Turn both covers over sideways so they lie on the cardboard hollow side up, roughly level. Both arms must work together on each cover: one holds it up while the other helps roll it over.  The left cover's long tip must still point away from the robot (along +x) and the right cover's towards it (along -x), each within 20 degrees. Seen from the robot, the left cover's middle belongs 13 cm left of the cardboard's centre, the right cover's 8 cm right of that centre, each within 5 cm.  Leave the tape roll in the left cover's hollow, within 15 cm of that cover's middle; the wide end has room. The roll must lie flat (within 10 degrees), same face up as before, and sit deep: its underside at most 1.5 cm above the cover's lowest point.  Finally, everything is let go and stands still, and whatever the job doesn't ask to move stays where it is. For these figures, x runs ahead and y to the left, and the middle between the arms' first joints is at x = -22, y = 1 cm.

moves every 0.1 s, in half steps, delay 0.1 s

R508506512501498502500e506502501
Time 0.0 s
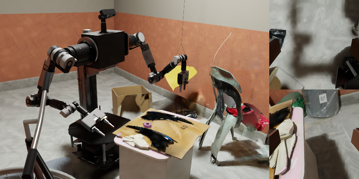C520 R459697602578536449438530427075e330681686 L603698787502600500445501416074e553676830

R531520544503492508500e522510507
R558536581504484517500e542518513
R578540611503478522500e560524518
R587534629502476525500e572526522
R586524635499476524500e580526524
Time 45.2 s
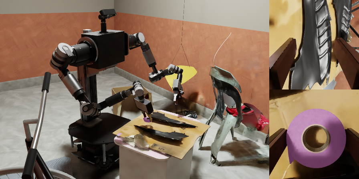C520 R522707665527594520560500420057e429674631 L576692709479560423465422449040e559674840

R503484501 L504492509
R503496501
hold
hold
R525500531e519496526
R575500604502502499490e565482584
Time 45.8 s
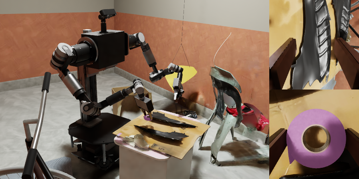C520 R524704667527594520560500420057e432672633 L577691711479560423465422449040e559674841

R596498660e586468627
R567494638500498500490e565470606
R525496560e528484546
R505498511
hold
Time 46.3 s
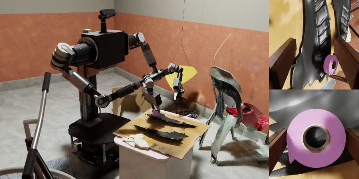C520 R539704693527594521559500419057e445667653 L577691711479560423465422449040e559674841

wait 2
R499512498
R500524500
R498530501
R497528499
R499526498e495502489
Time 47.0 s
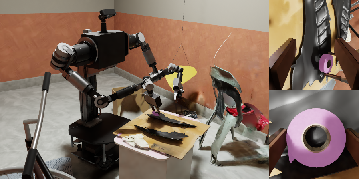C520 R539708693528594521559500419057e444668653 L577691711479560423465422449040e559674841

R500524500e498500487
R499512498
R499512498
R500516500
R498510501
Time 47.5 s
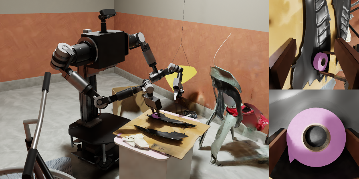C520 R539713692528594521559500419057e443669651 L577691711479560423465422449040e559674841

R498508501
R500510500
R499506498500500500518e501496487
R499502498500500500518e503496486
R501500497498500501506
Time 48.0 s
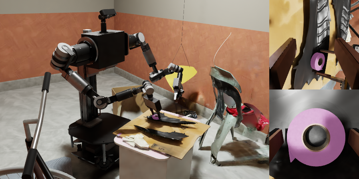C520 R539715692528594521559500419074e443669650 L577691711479560423465422449040e559674841

hold
hold
hold
R499488498
R498476497
R498472497
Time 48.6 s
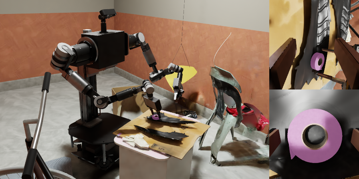C520 R539714692527594520559500419074e443669650 L577691711479560423465422449040e559674841

R498474497
R499474496
R501484497
R502494499
hold
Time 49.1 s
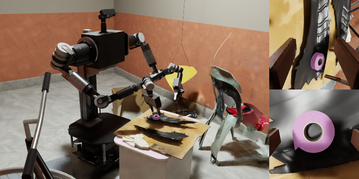C520 R539708691527594520559500419074e444668648 L577691711479560423465422449040e559674841

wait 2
R496496493502500499500e494504494
R481482474506504498500e480512477
R460466447512508497500e461522456
R443454420514510496500e443528439
R422446400514512496500e429530429
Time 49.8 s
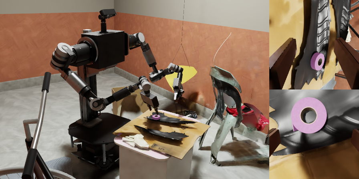C520 R532702683530592525556504417074e438671641 L577691711479560423465422449040e559674841

R405440388512514492500e414530425
R391440385506514491500e404526424
R381446392499510491500e404518427
R380456404493508493500e407512435
R392466423492508496500e418506449
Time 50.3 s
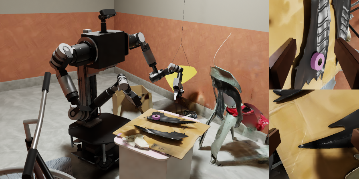C520 R503686655539588527548505412074e415677622 L577691711479560423465422449040e559674841

R416476445492506496500e437502462
R449486469494502499500e461500478
R481496489e487498492
hold
hold
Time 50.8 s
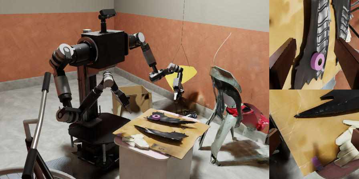C520 R488681644542588521545500411074e403678615 L577691711479560423465422449040e559674841

hold
hold
hold
hold
hold
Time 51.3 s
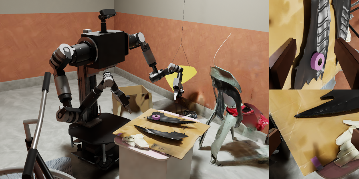C520 R488681645542588521545500411074e403678615 L577691711479560423465422449040e559674841

hold
hold
hold
hold
hold
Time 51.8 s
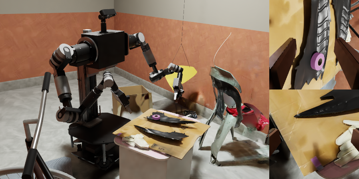C520 R488681645542588521545500411074e403678615 L577691711479560423465422449040e559674841

hold
hold
hold
hold
hold
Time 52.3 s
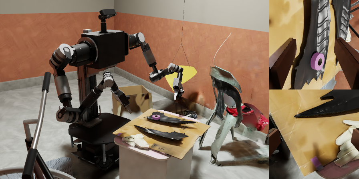C520 R488681645542588521545500411074e403678615 L577691711479560423465422449040e559674841

done
